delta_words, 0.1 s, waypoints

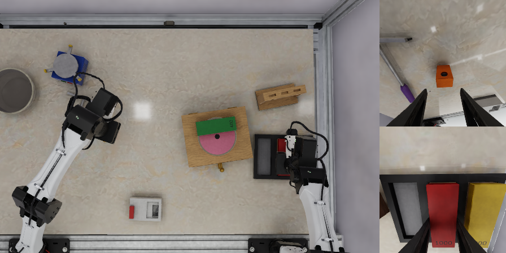R 329 1195 -52, 0 98 17, 100 0 -2, 44. L -258 1146 39, 2 100 -8, 95 -4 -31, 58. Camera 1230, 1 100 5, 100 -1 0

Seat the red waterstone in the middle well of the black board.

R left 2 down 10 near 12 tipnear 3 cw 1 close 44 L right 5 up 7 near 1 tipaway 1 tipleft 1 open 1
